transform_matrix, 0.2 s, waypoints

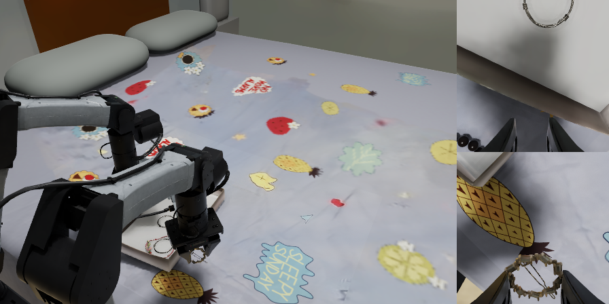R 266 -173 378, 4 1 -100, 81 -59 3, 38. L 350 97 353, -4 -3 -100, -82 -58 5, 24. Camera -119 -486 976, 70 43 -57, 52 -85 0
right matrix: 0.586 0.809 0.044 0.266 0.810 -0.587 0.011 -0.173 0.035 0.029 -0.999 0.378; gripper: 0.038
left matrix: 0.576 -0.816 -0.038 0.350 -0.817 -0.575 -0.030 0.097 0.002 0.049 -0.999 0.353; gripper: 0.024

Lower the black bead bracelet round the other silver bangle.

right matrix: 0.741 0.670 0.035 0.272 0.671 -0.741 -0.023 -0.151 0.010 0.041 -0.999 0.388; gripper: 0.031
left matrix: 0.578 -0.816 -0.025 0.361 -0.816 -0.576 -0.048 0.139 0.025 0.048 -0.999 0.364; gripper: 0.027
